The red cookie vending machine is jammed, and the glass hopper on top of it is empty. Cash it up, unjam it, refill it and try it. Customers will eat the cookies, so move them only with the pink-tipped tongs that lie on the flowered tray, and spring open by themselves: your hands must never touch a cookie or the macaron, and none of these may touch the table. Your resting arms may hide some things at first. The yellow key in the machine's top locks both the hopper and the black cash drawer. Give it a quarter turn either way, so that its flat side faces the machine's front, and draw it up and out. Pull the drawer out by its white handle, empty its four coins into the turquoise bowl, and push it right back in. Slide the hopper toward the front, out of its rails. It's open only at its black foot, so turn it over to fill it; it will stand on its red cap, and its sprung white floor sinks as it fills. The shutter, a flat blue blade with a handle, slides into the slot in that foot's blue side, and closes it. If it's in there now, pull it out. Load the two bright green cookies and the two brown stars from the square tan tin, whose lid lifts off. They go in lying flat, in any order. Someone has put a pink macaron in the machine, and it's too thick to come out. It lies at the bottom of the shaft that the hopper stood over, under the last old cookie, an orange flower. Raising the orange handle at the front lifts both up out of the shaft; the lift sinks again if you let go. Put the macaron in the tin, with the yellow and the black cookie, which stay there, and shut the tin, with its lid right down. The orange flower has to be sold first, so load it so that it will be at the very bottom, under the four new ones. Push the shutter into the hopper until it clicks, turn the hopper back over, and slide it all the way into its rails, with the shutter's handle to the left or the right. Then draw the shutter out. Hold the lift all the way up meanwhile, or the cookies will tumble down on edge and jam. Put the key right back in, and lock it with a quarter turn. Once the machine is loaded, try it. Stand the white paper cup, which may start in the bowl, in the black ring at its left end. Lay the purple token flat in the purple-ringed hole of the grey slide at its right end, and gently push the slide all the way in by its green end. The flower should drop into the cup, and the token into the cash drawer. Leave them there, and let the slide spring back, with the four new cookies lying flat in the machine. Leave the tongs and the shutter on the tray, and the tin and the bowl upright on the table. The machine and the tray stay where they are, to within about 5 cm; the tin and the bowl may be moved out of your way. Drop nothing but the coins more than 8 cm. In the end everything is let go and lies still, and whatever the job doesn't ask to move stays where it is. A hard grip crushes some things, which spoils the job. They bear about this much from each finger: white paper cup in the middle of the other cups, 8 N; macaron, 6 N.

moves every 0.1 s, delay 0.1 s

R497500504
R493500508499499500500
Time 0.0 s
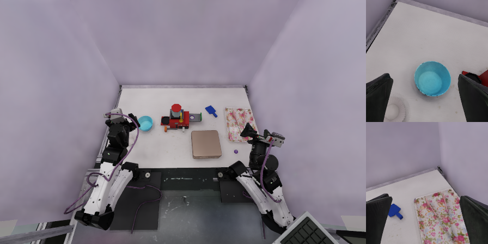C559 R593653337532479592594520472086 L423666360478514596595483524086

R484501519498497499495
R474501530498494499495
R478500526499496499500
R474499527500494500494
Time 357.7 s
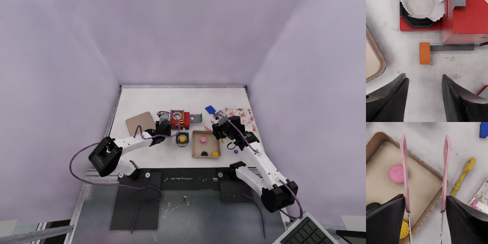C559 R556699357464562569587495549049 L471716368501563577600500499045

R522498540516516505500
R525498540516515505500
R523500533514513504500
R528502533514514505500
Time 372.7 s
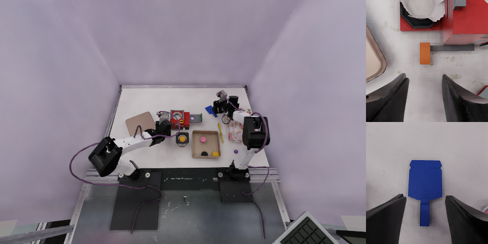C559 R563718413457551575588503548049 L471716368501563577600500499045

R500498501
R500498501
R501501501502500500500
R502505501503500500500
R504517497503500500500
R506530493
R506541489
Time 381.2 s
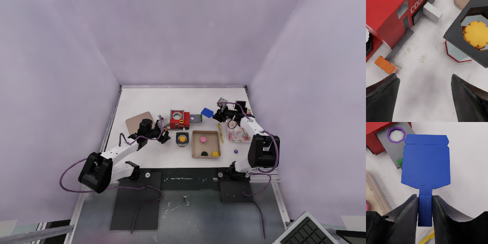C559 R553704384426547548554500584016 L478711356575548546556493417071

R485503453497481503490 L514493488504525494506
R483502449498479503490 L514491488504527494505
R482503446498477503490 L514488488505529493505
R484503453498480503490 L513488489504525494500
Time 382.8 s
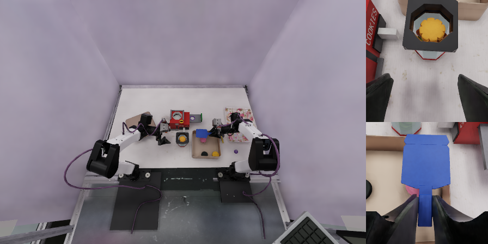C559 R544714356412546510507493599016 L482709349591540506506500400086

R490510477491495504490 L505493495497506495500
R490510477490495505490 L504494495497506496500
R490508478491495505490 L503495494498504496500
R491506480492496505490 L502497495498503498500
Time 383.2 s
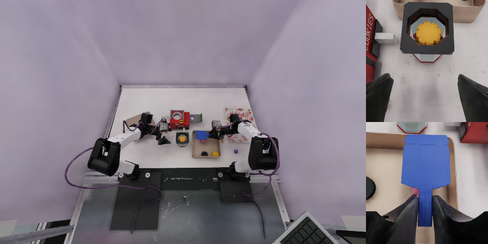C559 R544717355411546507505495600016 L483707349593537500501499400086

R491504481492497504490 L501499497
R492502482493497504490
R492501483493497504490
R492500484493497504490
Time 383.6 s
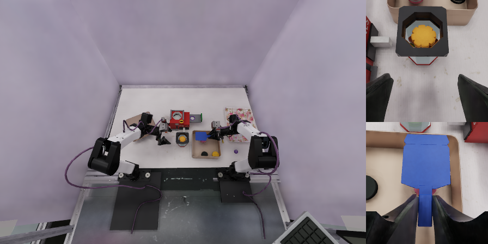C559 R543717354411546506504496600016 L483707348593536498499497400086

R492500484493498504490
R493500486493498504490
R496501489495499503490
R498500494497499502490
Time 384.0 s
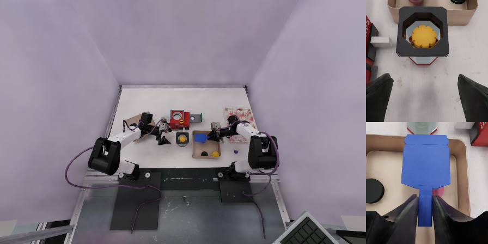C559 R542717351410544502502500600016 L483707348593536498499497400086

R499500497
hold
hold
hold
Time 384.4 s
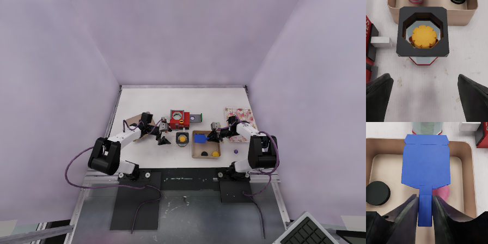C559 R541718349409542501502502600016 L483707348593536498499497400086

R501500502
R501500502
hold
R501500502
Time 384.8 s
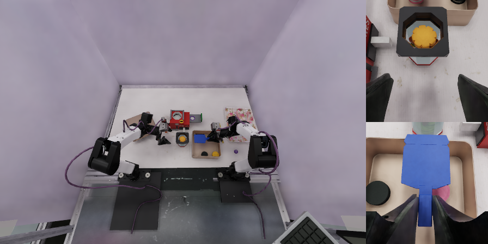C559 R541718349409542501502502600016 L483707348593536498499497400086

R500499502
R500499502
R500499502 L503501502
R499499503 L506501504501499500500
R498499503 L510502504
R497499503 L513502504
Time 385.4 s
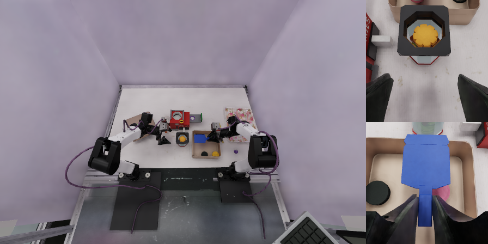C559 R541718349409542500501502600016 L483708349593537499500497400086

R497499502 L514503502501501499500
R497499503 L512504501
R498499504 L507503500
R497499504 L505502499
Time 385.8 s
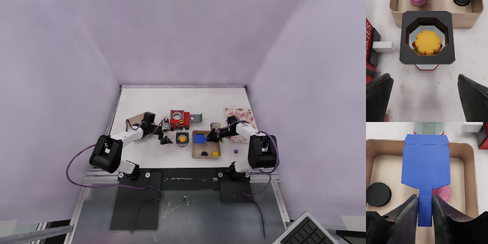C559 R540718349409542500501503600016 L487708349593536499499498400086

R497499504501502499490 L505501499
R496499504 L508503499
R495499503 L510504498
R494499503 L511506498
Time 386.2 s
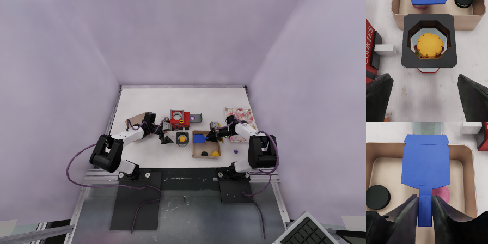C559 R539718350409542500502504600016 L488708350593536499499499400086

R493500502 L510506498
R493500502 L510506498
R493501502502502499490 L510507498
R493501502502502499490 L510507497
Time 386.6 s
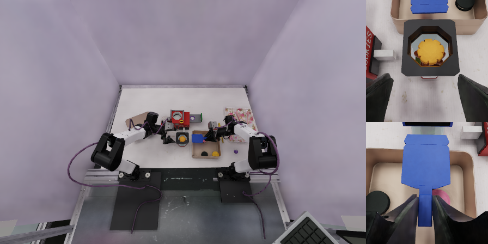C559 R536717350409542499501504600016 L491709350593536499499499400086

R493501502503502498490 L512509497
R494501502503502498490 L514510498500498500500
R497501502503502498490 L517512498
R500502503503502498490 L517513498
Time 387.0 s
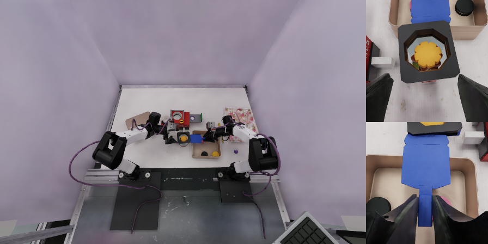C559 R534717349409542500502504600016 L494709350594535498499497400086

R499502502 L516512499
R497501501 L518512499504499501500
R496500499 L516511503506498501500
R498500500 L511509502503498500500
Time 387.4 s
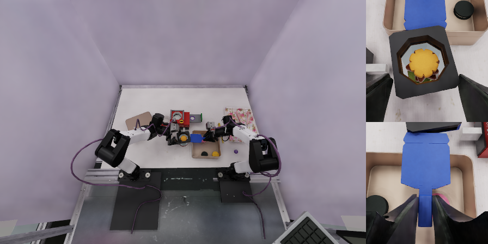C559 R534718350410544501502503600016 L499712349593536497498498400086

L507507501
R499498501 L507508499
R499498501 L508507497
R499498500 L506506496
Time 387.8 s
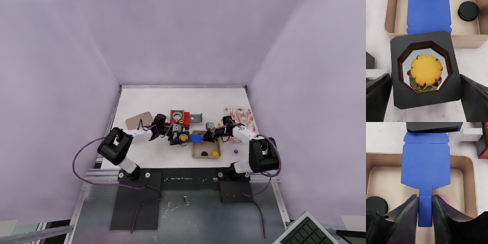C559 R534718350410543501503502600016 L501713350593536498499499400086

L503506496499499500500
L500506495
L499506495
L500505495
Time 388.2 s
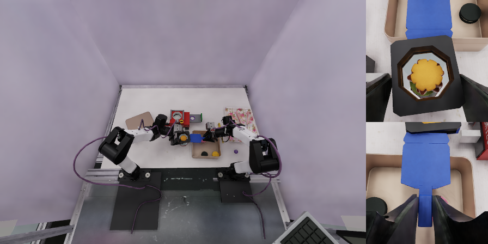C559 R534718350410543502503501600016 L502713350593536499499499400086

L500505495499500500493
L499505495499500500493
L499505495499500500494
L499504497
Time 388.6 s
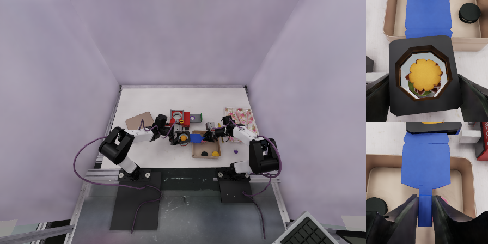C559 R534718350410543502502501600016 L502714349593536499499498400080

L500502498
L500502498
L500501498499500501492
L500501498499500501492
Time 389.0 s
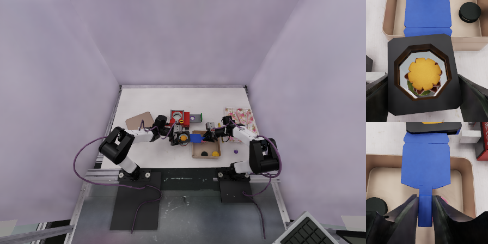C559 R534718350410543502502501600016 L502714349593536499500499400079

L500501498499501501493
L500501498499501501493
L500501498499501501493
L500501498499501501485
L500501498
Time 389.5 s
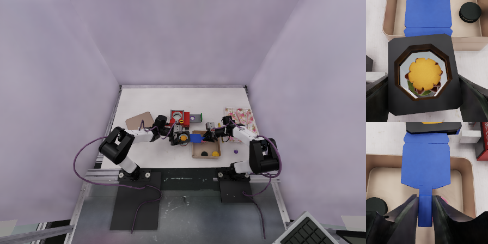C559 R534718350410543502502501600016 L502714349593536499500499400079

L500501498
L500501498
L500501498
L500501498
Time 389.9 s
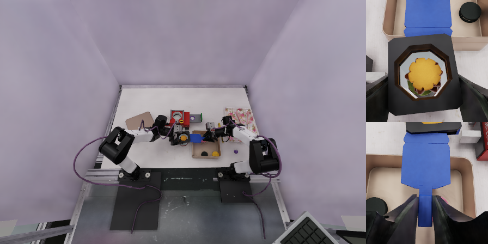C559 R534718350410543502502501600016 L502714349593536499500499400079

L500501498
L500501498
hold
hold
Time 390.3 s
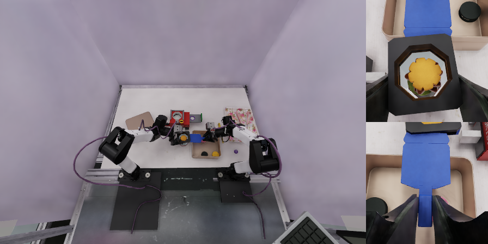C559 R534718350410543501502502600016 L502714349593536499499499400079

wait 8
R501501501499498500490
R502501502500497500490
R502502504499496500490
R502500509501496500490
R502497513502496501490 L498501501
R503497513502496501490 L498501501
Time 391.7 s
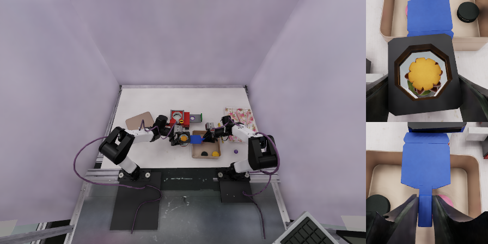C559 R534719349410544496498504600016 L503714349593536498498499400079

R503497512502496501490 L498501501
R503498512502496501490 L498501501
R503498512502497501490 L498501501
R503498513502498501490 L498501501
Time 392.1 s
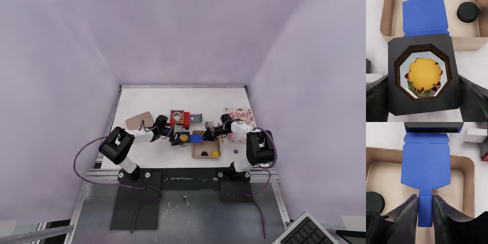C559 R534720351411544493494503600016 L503714349593536498498499400079

R503497511
R503497510
R503496508
R502496508
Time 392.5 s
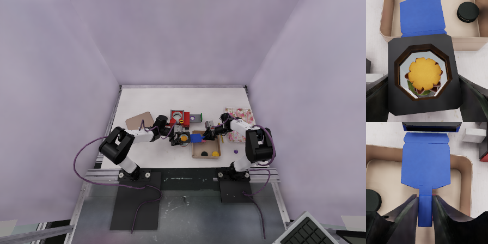C559 R534720352411544492492503600016 L503714349593536498498499400079

R502496508
R502497508
R502497507
R501499504
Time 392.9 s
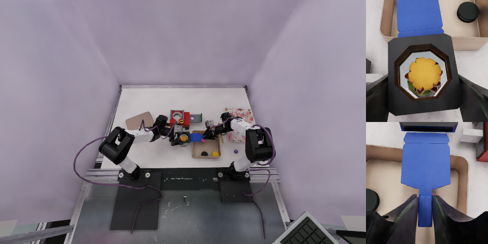C559 R535719354410544493493502600016 L503714349593536498498499400079

hold
hold
hold
R498500501
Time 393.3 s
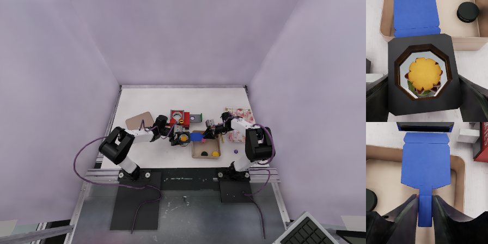C559 R535719354410543493493502600016 L503714349593536498498499400079

R497500501
R495500501
R494499501
R493500501
R492500500
R490500499
R490500498
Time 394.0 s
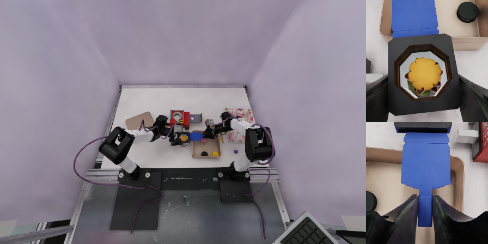C559 R534719355410543493494503600016 L503714349593536498498499400079

R491501497
R491501497
R492501496
R492501496
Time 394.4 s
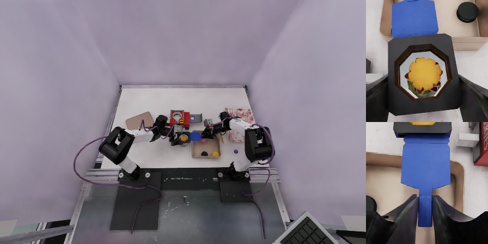C559 R532719354410543492494504600016 L503714349593536498498498400079

R494500497
R495500497
R496500498
R496500498
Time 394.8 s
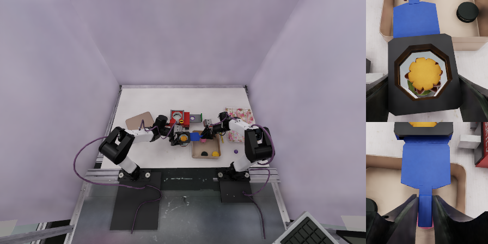C559 R531719354410543493494505600016 L503714349593536498498498400079

R496500498
R496500498
R497500498
hold
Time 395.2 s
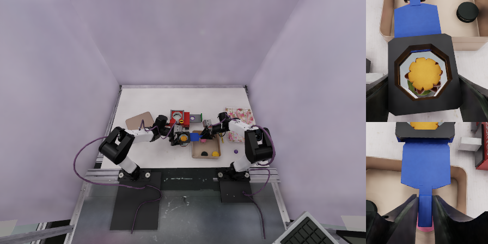C559 R530719354410542493493503600016 L503714349593536498498498400079

hold
hold
hold
hold
